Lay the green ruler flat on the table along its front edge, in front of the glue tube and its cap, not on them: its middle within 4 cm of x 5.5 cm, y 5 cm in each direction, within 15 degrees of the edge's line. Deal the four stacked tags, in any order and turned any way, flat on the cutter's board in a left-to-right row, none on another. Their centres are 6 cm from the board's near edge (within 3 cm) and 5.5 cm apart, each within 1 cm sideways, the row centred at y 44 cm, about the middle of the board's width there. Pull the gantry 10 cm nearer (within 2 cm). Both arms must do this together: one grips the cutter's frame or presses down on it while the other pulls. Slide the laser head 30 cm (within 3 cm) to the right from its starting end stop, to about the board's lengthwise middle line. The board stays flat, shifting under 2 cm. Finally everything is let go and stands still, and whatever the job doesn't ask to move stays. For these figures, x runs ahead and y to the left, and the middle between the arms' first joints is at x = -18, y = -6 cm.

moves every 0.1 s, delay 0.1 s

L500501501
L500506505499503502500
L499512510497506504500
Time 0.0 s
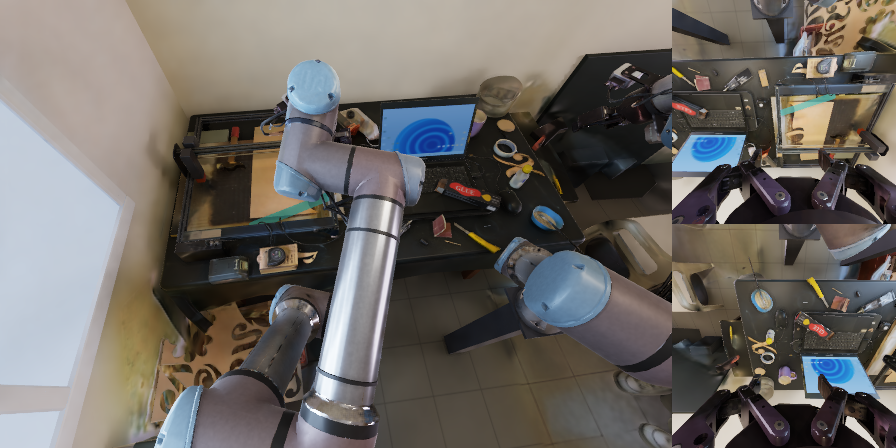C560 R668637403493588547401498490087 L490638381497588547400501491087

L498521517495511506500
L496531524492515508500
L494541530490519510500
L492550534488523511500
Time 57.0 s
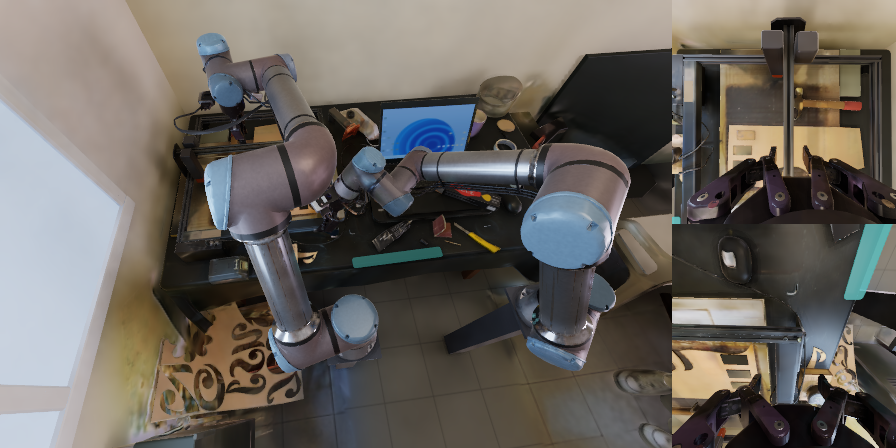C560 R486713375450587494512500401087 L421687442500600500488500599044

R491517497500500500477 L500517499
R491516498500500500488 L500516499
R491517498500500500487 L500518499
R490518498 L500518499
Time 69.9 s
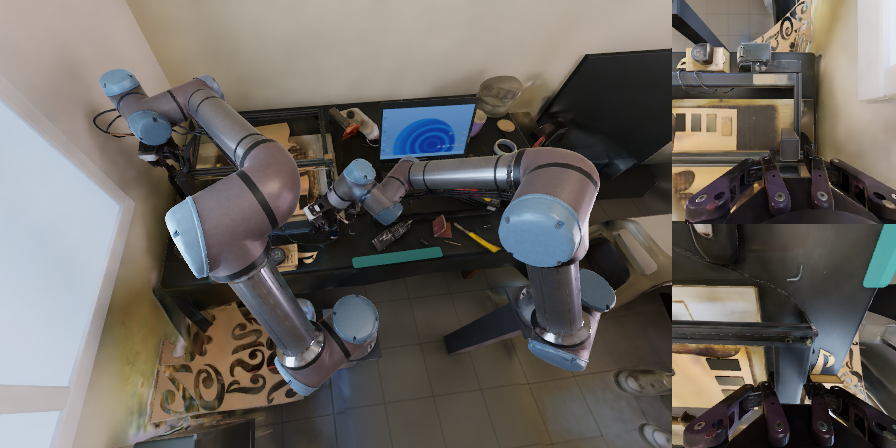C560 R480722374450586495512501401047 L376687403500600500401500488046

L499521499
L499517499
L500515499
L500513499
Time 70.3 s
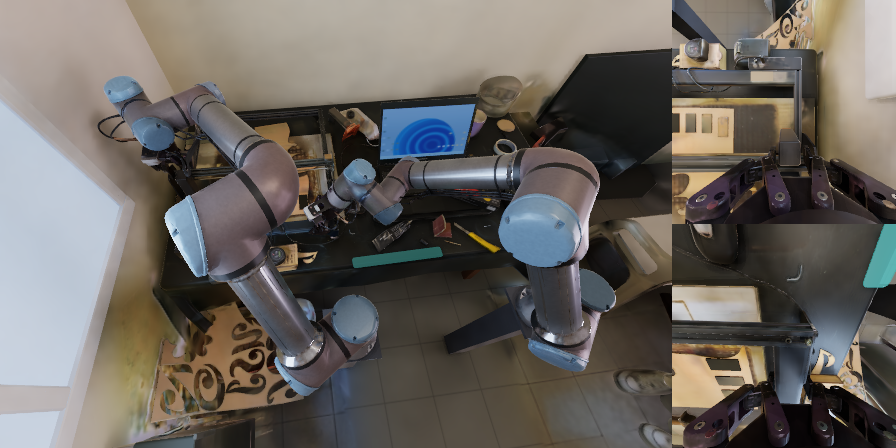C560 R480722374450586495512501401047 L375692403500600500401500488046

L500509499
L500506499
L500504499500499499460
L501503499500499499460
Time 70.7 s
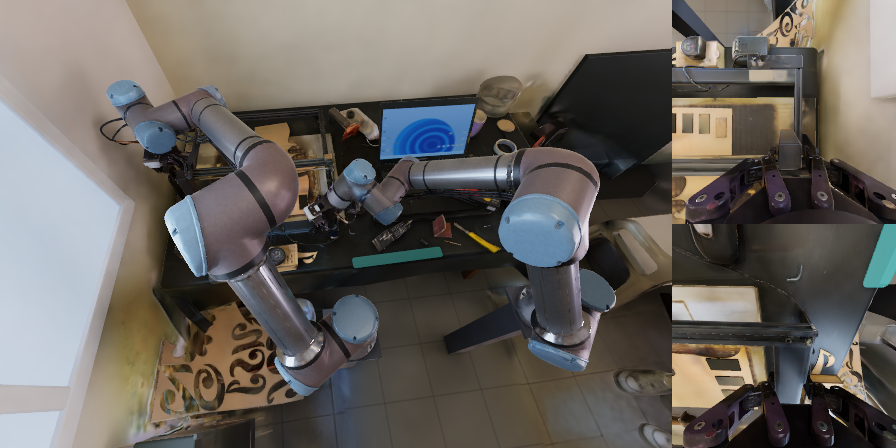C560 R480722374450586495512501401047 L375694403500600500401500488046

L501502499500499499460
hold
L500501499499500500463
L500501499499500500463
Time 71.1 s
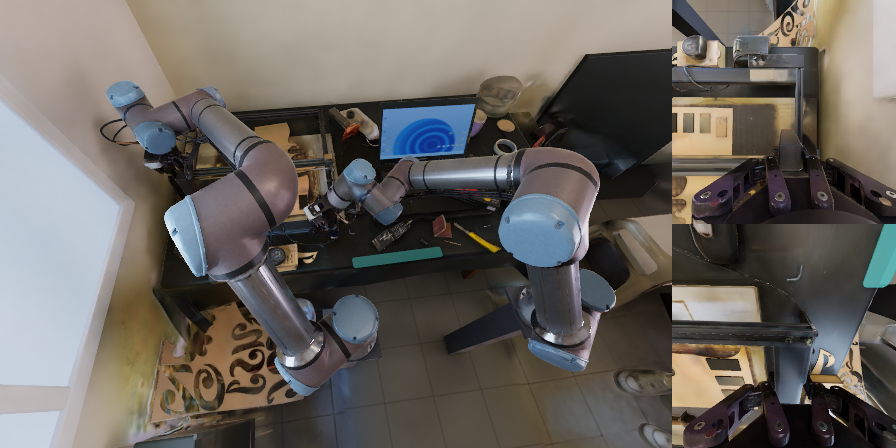C560 R480722374450586495512500401047 L376694403500600501401500488037

L500501499499500500463
hold
hold
hold
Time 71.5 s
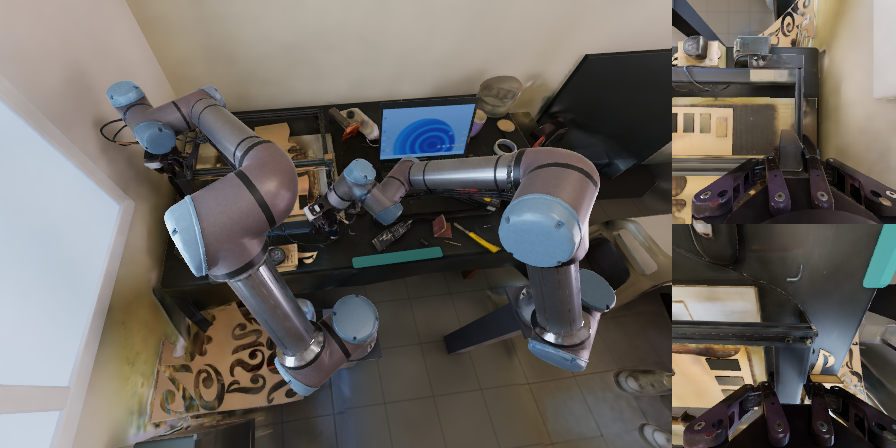C560 R480722374450586494512500401047 L376694403500600500401500488037

hold
L502501500
L505501500
L510501501
L515501502
L521501502
L523501503
L525501503
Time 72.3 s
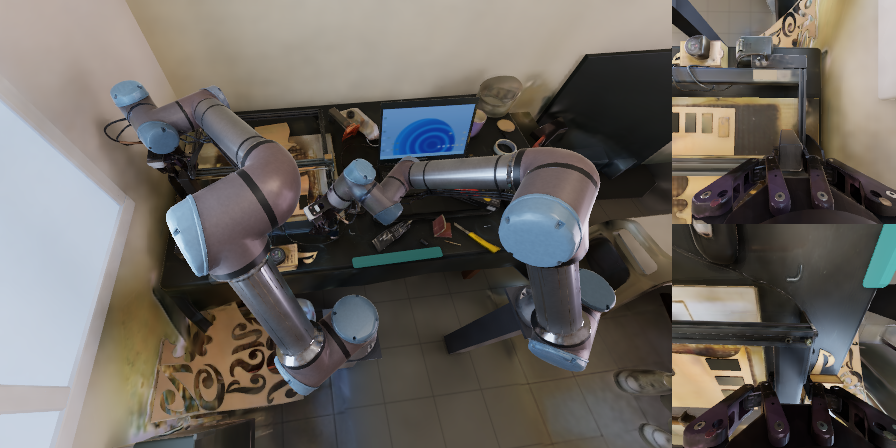C560 R480722374450586494512500401047 L378694404500600500401500487037

L526501503
L527501503
L527501503
L523501503
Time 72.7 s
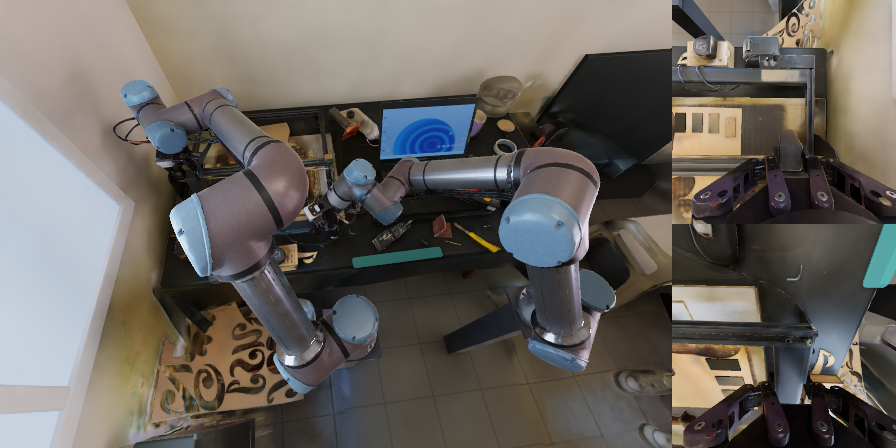C560 R480722374450586494512500401047 L384694404500600500401500487037

L523501503
L523501503
L525501503
L526501503
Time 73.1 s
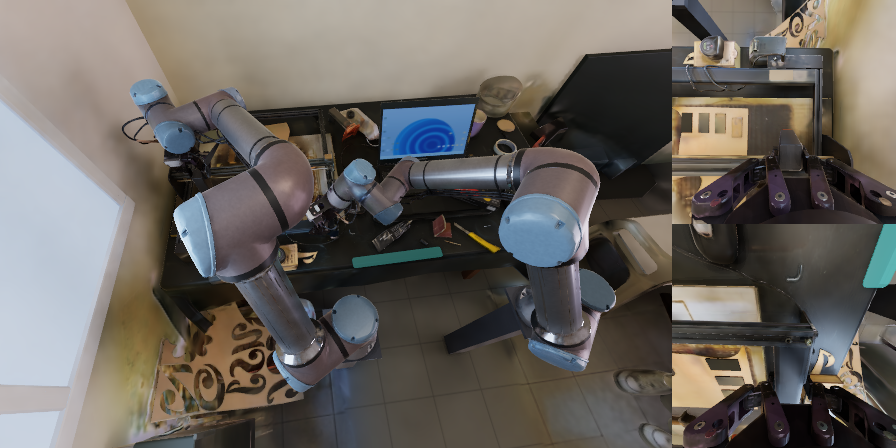C560 R480722374450586494512500401047 L389694405500600500401500487037

L527501503
L527501503
L523501503
L523501503
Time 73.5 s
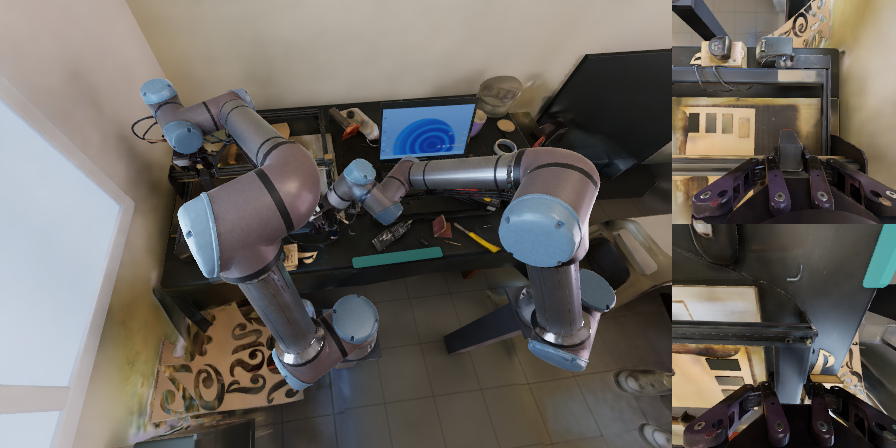C560 R480722374450586494512500401047 L395694406500600500401500487037

L523501503
L525501503
L526501503
L527501503
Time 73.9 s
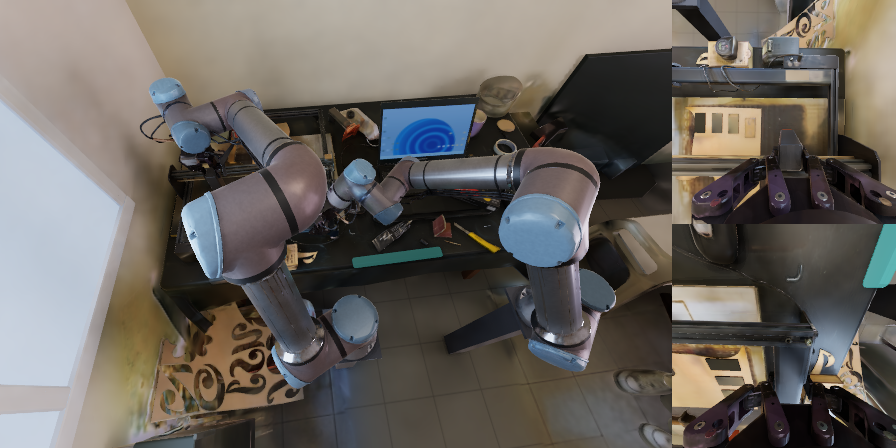C560 R480722374450586494512500401047 L400694406500600500401500487037

L527501503
L523501503
L523501503
L523501503
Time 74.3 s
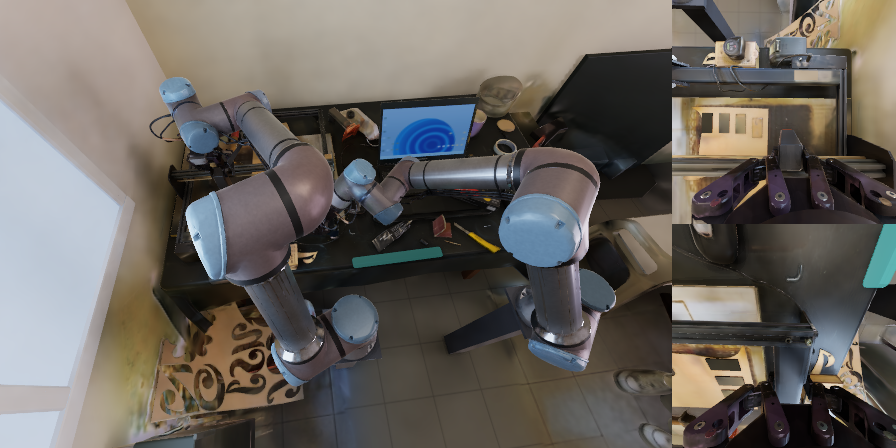C560 R480722374450586494512500401047 L406694407500600500401500487037

L525501503
L526501503
L527501503
L527501504
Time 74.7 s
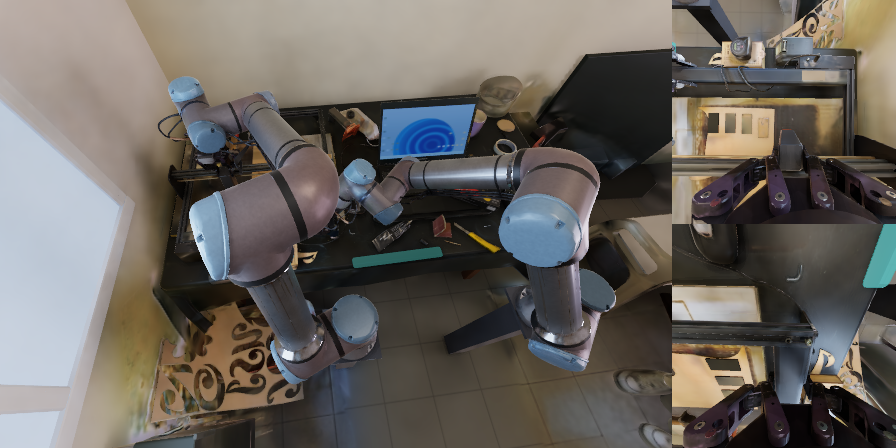C560 R480722374450586494512500401047 L411694407500600500401500487037

L523501503
L523501503
L524501503
L525501503
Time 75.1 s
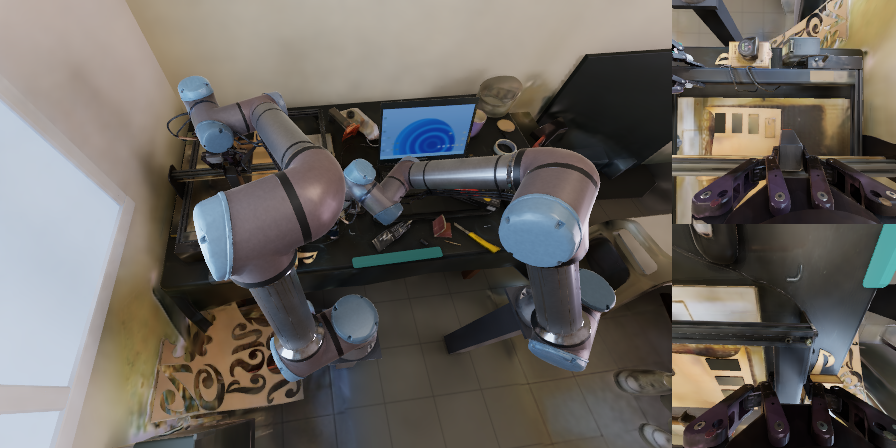C560 R480722374450586494512500401047 L416694408500600500401500487037

L526501503
L527501503
L527501503
L524501503
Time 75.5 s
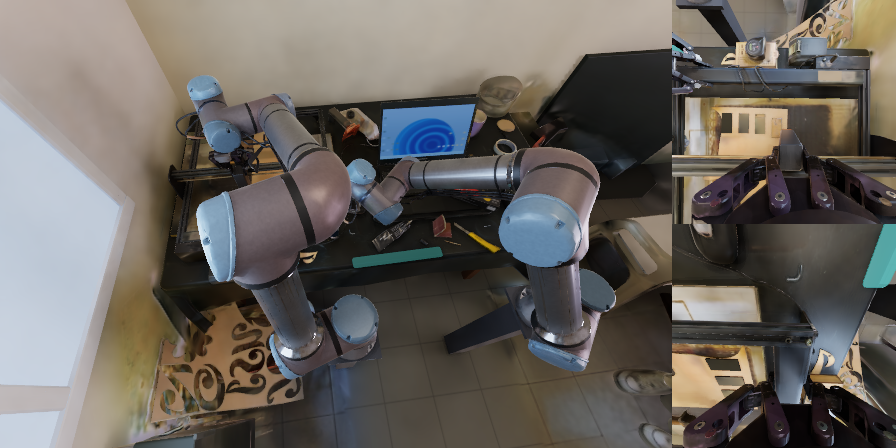C560 R480722374450586494512500401047 L422694409500600500401500487037

L524501503
L524501503
L525501503
L526501503
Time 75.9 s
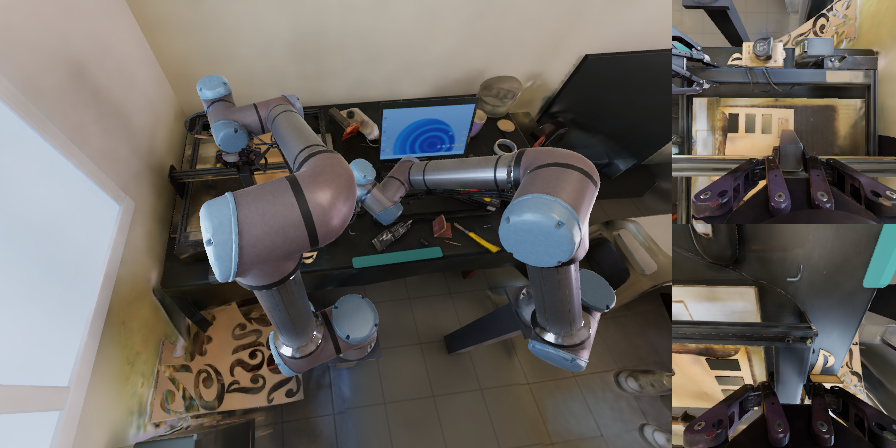C560 R480722374450586494512500401047 L427694410500600500401500487037

L526501503
L527501503
L523501503
L523501503
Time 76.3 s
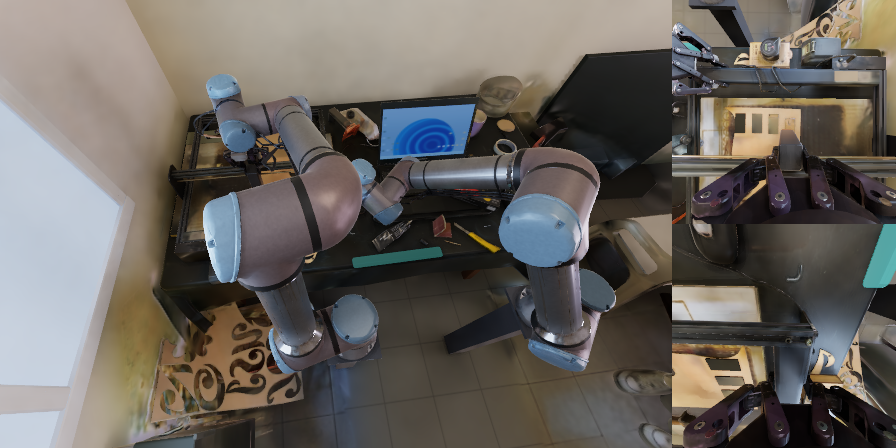C560 R480722374450586494512500401047 L433694410500600500401500487037

L524501503
L525501503
L526501503
L527501503
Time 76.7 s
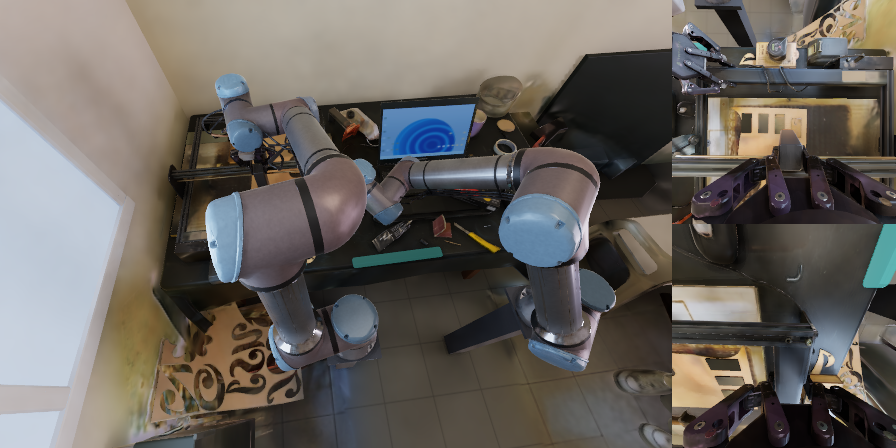C560 R480722374450586494512500401047 L438694411500600500401500487037

L527501503
L524501503
L523501502
L523501502
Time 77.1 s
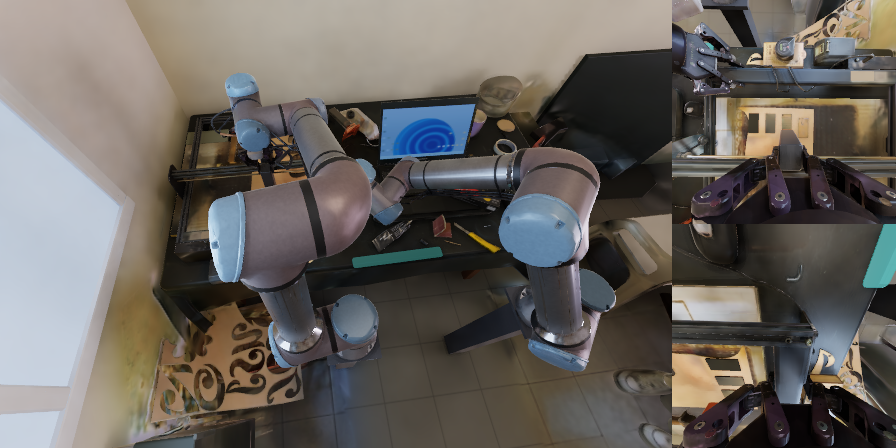C560 R480722374450586494512500401047 L444694412500600500401500487037

L520501502
L518501502
L513501501
L509501501
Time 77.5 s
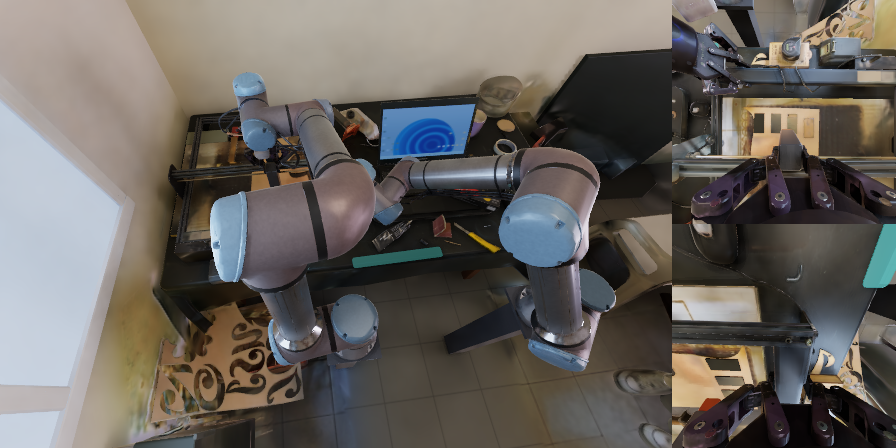C560 R480722374450586494512500401047 L448694412500600500401500487037

L506501500
L505501500
R502499499499500499519 L504499500500501500514
R503497500499500499519 L503497500500501500512
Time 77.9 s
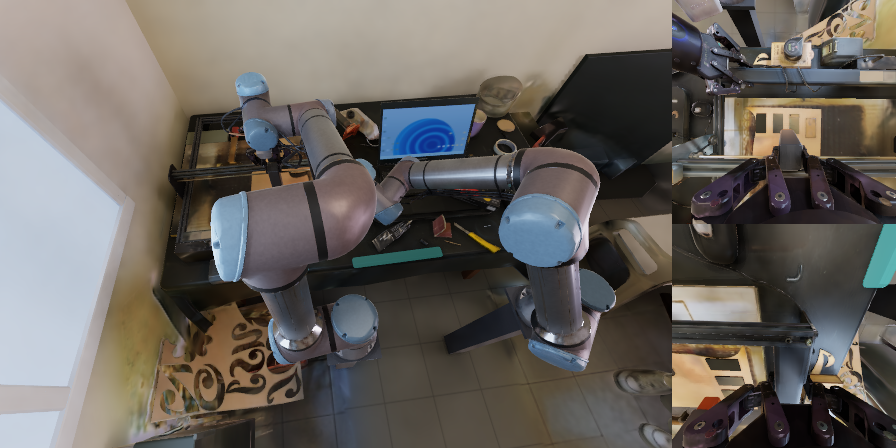C560 R480722374450586494512500401047 L449694412500600500401500487037

R503497500499500499519 L503497500500501500512
R502497500500500500519 L502497500500501500512
R503493501500500500516 L501493500500500500511
R504490502 L501489500
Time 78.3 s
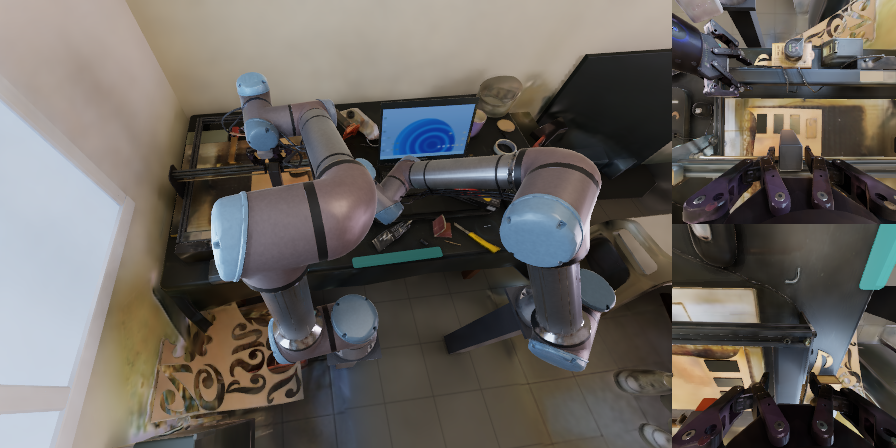C560 R481722374451587494512500401065 L450694412500600499401500488050

R507486502 L501483501
R510482502 L501478501
R511480502 L501475501
R512478502 L501473501
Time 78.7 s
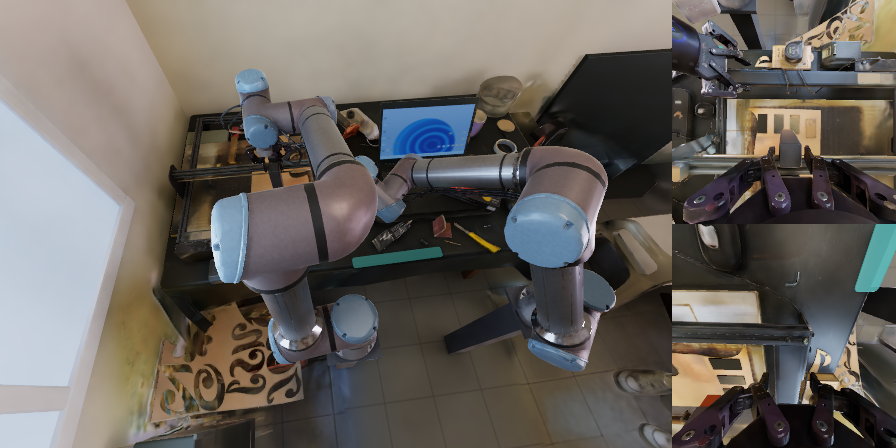C560 R482719374451587494512500401066 L450691412500600499401500487049

R513478502 L501473501
R513477502 L501472501
R511481502 L501476501
R508486502 L501482501
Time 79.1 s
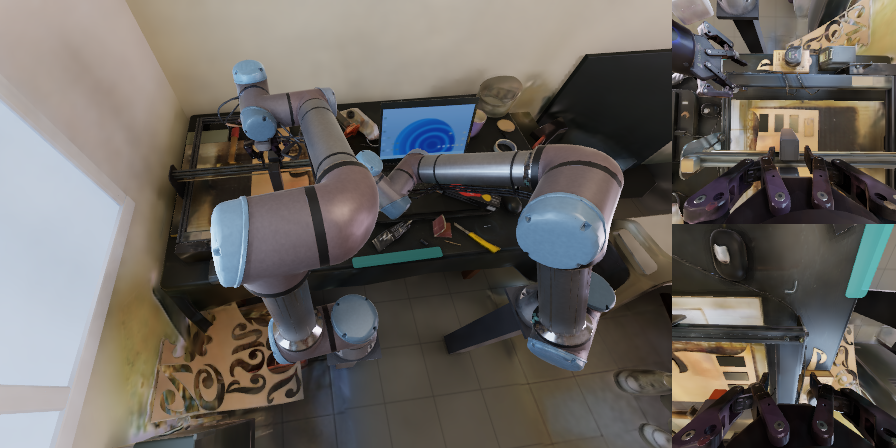C560 R485714375451587494512500401066 L450686412500600499401500487049

R505491501 L501488501
R503494501 L501492501
R502496501 L501495501
R501498501 L501496501
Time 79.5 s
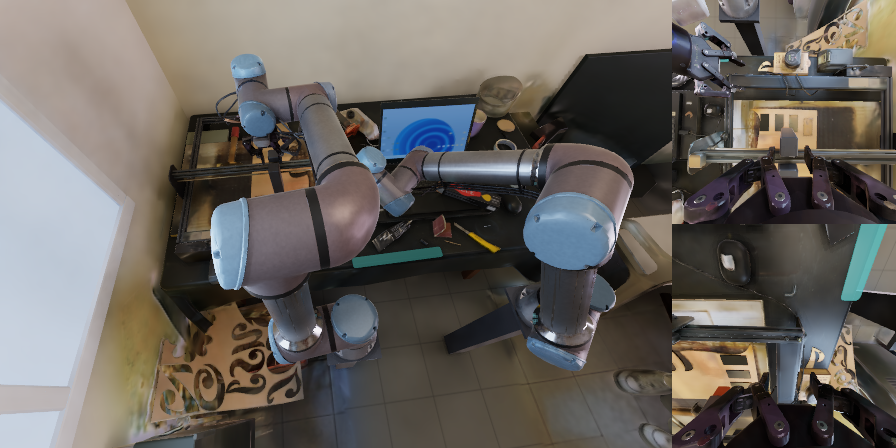C560 R486712375451587494512500401066 L450683412500600499401500487049

L501498501
L500499500
hold
hold
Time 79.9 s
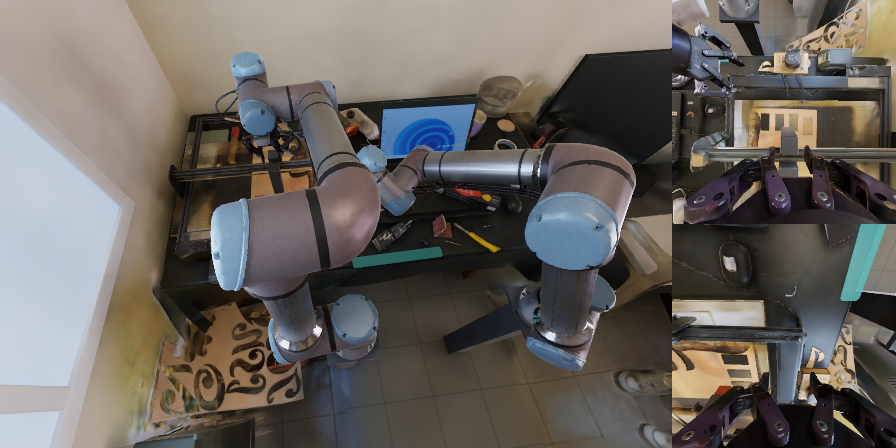C560 R487711375451587494512500401066 L450682412500600500401500487049

hold
hold
hold
hold
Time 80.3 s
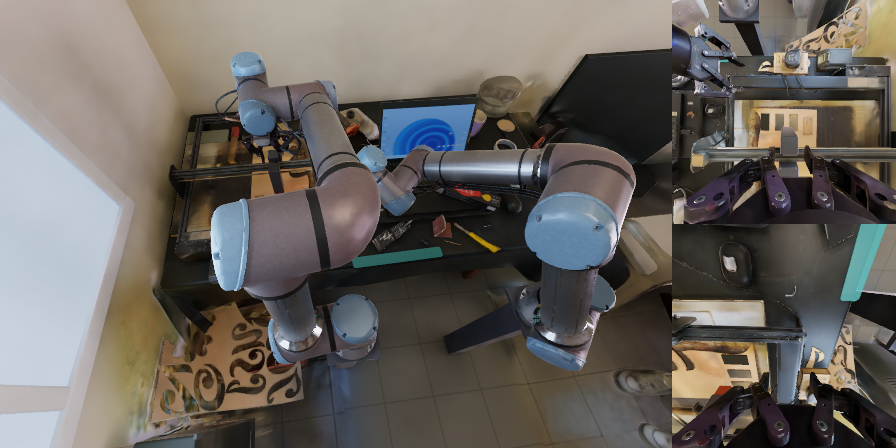C560 R487711375451587494512500401066 L450681412500600500401500488049

hold
hold
hold
hold
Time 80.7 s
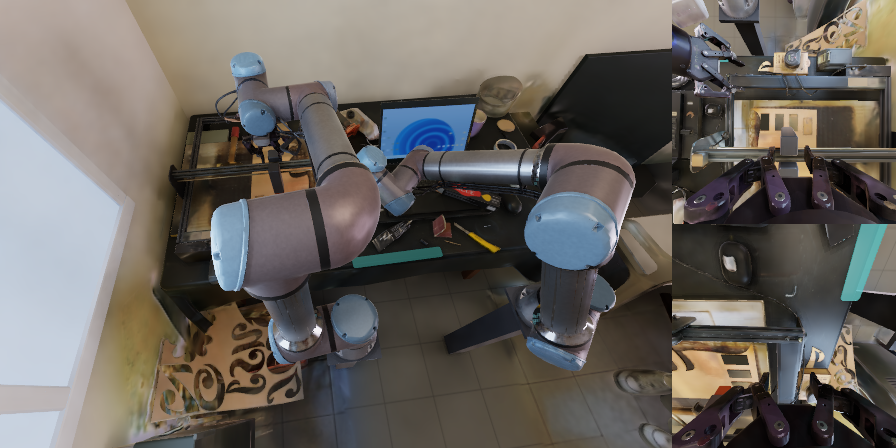C560 R487712375451587494512500401066 L450682412500600500401500487049

hold
hold
hold
hold
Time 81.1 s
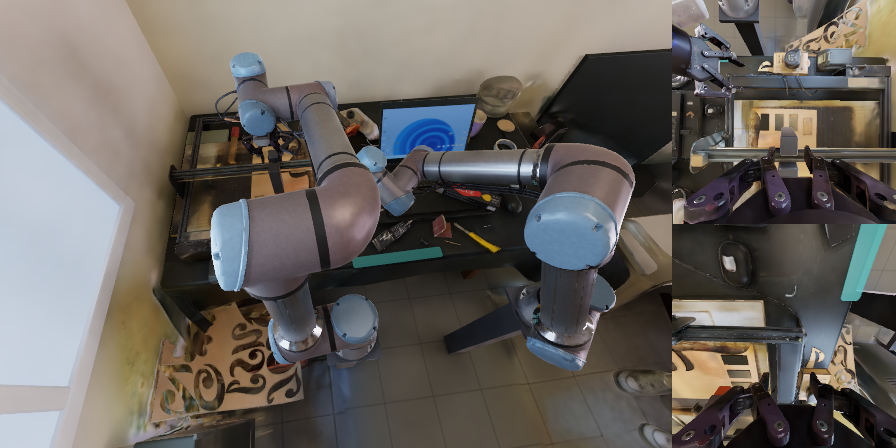C560 R487712375451587494512500401066 L450682412500600500401500487049

done
